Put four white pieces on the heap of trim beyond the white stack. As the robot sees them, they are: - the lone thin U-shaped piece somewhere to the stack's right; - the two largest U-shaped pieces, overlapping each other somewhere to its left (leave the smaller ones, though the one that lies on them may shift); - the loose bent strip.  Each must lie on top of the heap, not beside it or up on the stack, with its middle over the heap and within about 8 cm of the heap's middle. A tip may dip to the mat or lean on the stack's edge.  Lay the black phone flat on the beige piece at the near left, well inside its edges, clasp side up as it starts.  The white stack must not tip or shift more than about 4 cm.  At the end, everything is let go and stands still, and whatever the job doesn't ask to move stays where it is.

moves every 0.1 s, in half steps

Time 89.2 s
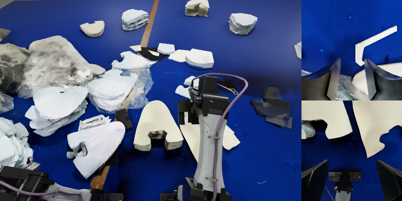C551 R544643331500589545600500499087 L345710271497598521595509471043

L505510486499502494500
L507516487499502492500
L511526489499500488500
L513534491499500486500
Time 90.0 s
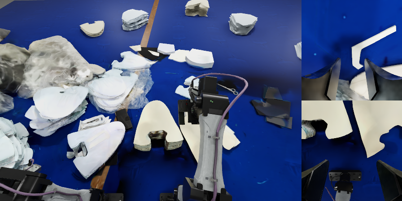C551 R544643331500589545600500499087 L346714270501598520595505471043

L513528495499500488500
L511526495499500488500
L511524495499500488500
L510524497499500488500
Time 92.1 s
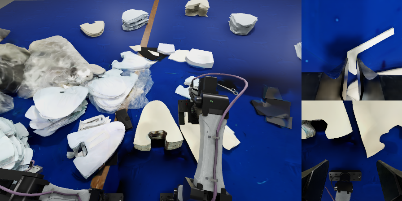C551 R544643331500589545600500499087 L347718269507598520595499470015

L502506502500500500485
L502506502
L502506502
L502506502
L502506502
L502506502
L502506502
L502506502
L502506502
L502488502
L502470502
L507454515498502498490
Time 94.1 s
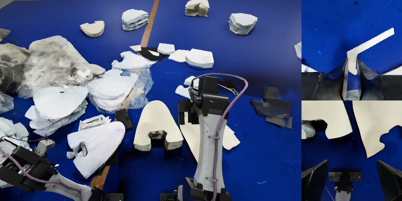C551 R544643331500589545600500499087 L357704298521597513586488450015

L583410644502518498490
L589430645504516498490
L591446647502514498490
L593468649502512498490
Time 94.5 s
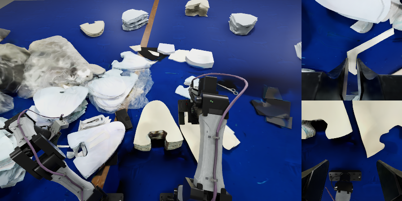C551 R544643331500589545600500499087 L369693326521597510576490436015

L591482649502510498490
L595486645506506501490
L595482643508502505490
L597482642511498507490
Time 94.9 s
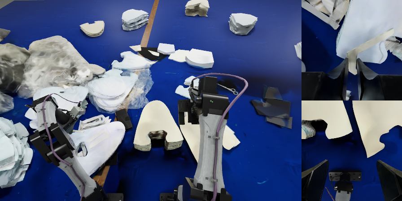C551 R544643331500589545600500499087 L381694346521598508571491430015

L597486644513496509490
L580506630511506509490
L561524620511514509490
L535540594507522507490
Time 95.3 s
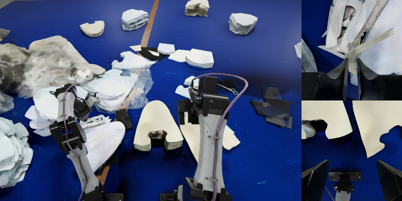C551 R544643331500589545600500499087 L396699370519598511565496424015

L520546570505524507490
L508536543505520507490
L505526529507516507490
L500514524509512507490
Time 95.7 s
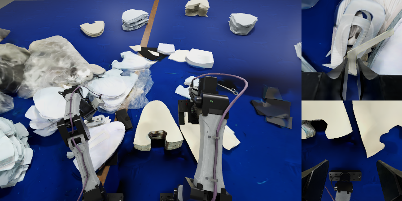C551 R544643331500589545600500499087 L398708374520598507559493420015

L500516524511508507490
L500512524511506507490
L500510524511506507490
L500494526513504507490
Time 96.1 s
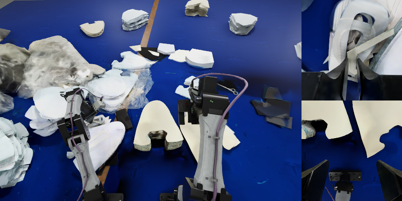C551 R544643331500589545600500499087 L398713374521598506558493419015

L498488526513504507490
L500484524511504507490
L500480524511504507490
L500480522511504507490
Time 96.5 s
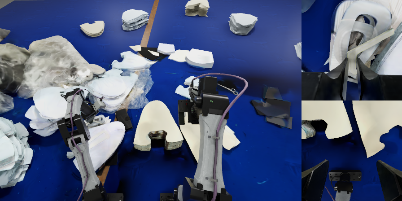C551 R544643331500589545600500499087 L398713375520598507558494419015

L500480522511504507490
L500480520509504507490
L503480514508502505490
L503480510506502505490
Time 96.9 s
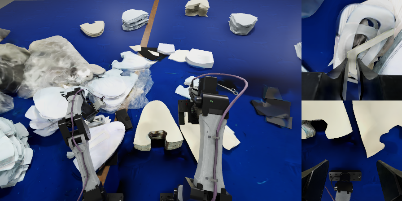C551 R544643331500589545600500499087 L398713377519598509557496418015

L499482506506500503490
L498482504
L498482502
L498484502
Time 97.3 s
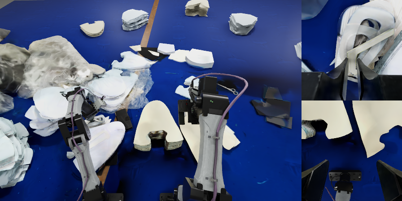C551 R544643331500589545600500499087 L398712377518598510556498417015

L498490500
hold
hold
hold
hold
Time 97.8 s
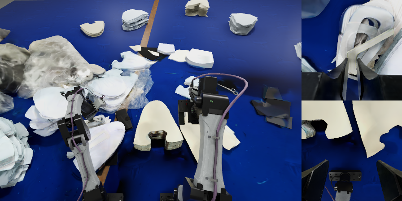C551 R544643331500589545600500499087 L398711377518598511556499417015

L500502498498500500540
L500502498498500500540
L500500498498500500540
L498500498500500500515
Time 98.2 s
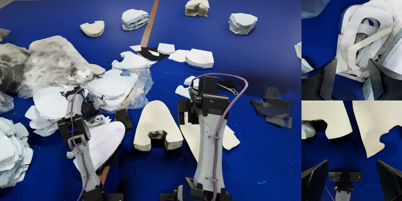C551 R544643331500589545600500499087 L398711377518598511556499417060

L500484500500500500510
L500468500
L510440505502490500500
L517420508504480500500
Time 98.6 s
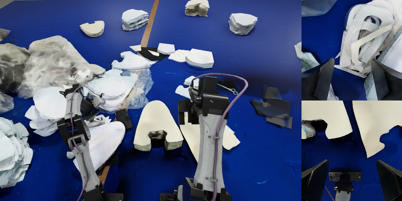C551 R544643331500589545600500499087 L398707379517598514557502418067

L548418506506454499500
L578420507507432495500
L614432511505410490500
L631444522509394489500
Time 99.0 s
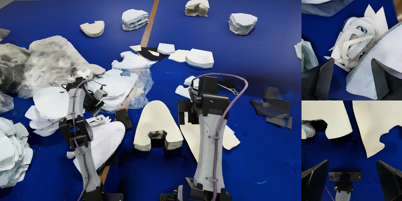C551 R544643331500589545600500499087 L407694380513597520575503434067

L636478531509384485500
L631504538512376483500
L618526551517376486500
L609536560523378490500
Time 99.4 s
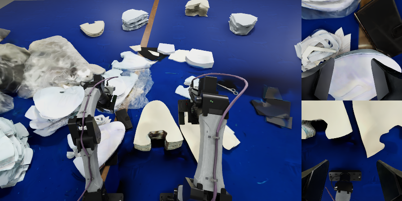C551 R544643331500589545600500499087 L432694382505597525599499486067

L589538562527388494500
L572534563530400497500
L545538554528420499500
L524544546524438500500
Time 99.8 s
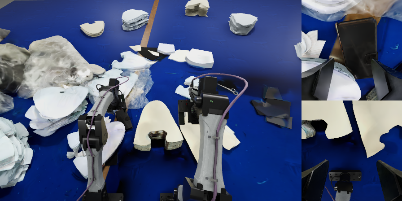C551 R544643331500589545600500499087 L444701386494595530597499524067

L506538539520458502500
L501532536518474502500
L499522530514484501500
L502514526512490501500
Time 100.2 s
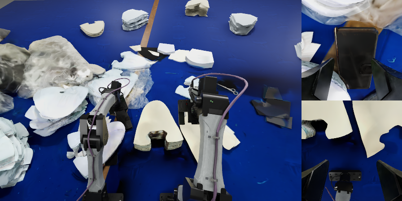C551 R544643331500589545600500499087 L445707388489594533592497539067

L502508522510494503500
L502508518508496503500
L503508514506496503500
L503510514506496503500
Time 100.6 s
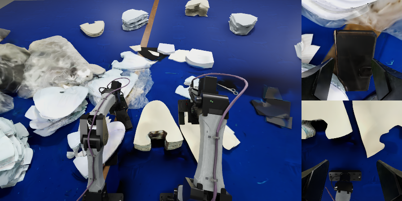C551 R544643331500589545600500499087 L445706389488593535591497541067

L503508512
L501508508
L500508504
L498508500
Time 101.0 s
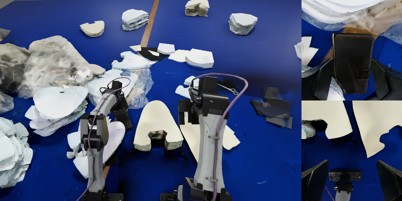C551 R544643331500589545600500499087 L445706391487592538591496541067

L498510498
L500508498
L500506498
L500506498
L500506498
L500506498
L500506498
L500506498
L500506498
L500506498
L500506498
L500506498
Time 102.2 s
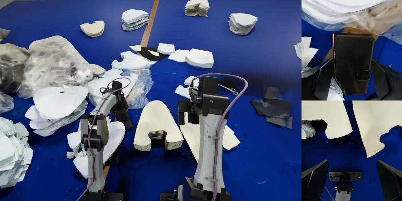C551 R544643331500589545600500499087 L445707391486592537591497542067

hold
hold
hold
hold
L506500503500504500520
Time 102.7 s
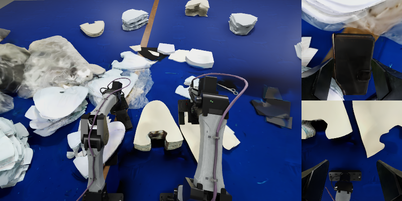C551 R544643331500589545600500499087 L445707391486592537591497542070

L512500505500506500520
L512500505500508500512
L512498505500506500500
L507494507
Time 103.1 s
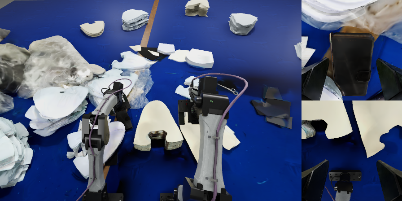C551 R544643331500589545600500499087 L446709390487592536591497541086

L503494506
L503494506
L503496506
L503498506500504500500
L502504504
L502510504498504500500
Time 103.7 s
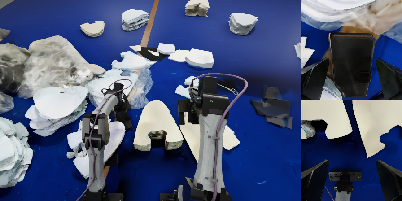C551 R544643331500589545600500499087 L446711390486593535591498541086

L502508504
L502508504498504500500
L502508504
L502508504498504500500
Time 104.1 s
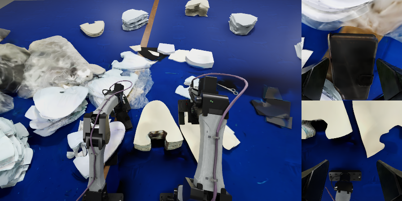C551 R544643331500589545600500499087 L446713390486593533591499541086

L504508504
L502508504498504500500
L502508504
L504508504498504500500
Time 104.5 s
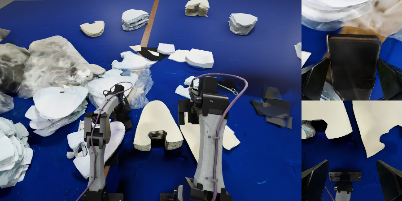C551 R544643331500589545600500499087 L446716389486594531591500541086

L504504504
L502504504
L502502504500504500500
L502504504
L502506504498504500500
L502504504
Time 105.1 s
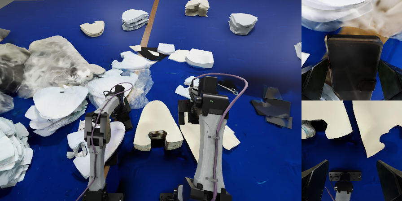C551 R544643331500589545600500499087 L446717389486594530591500541086

L502504504
L502504502
L502504500
L502504500
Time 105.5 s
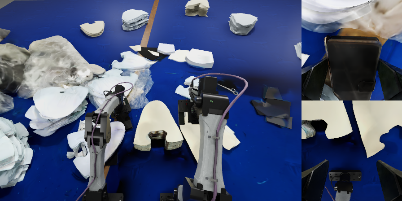C551 R544643331500589545600500499087 L446717389486594530592500540086

L500504500
L500506498
L500504496
L501504494
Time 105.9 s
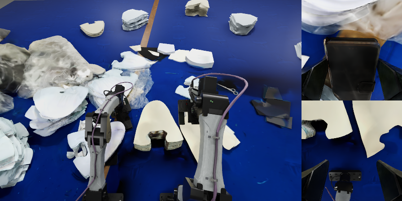C551 R544643331500589545600500499087 L446717390486594531592500539086

L501504494
L500504496
L502504496
L502504496
L502504498
L502504498
L500504498
L500504498500500500473
L500504498500500500473
L498504498500500500481
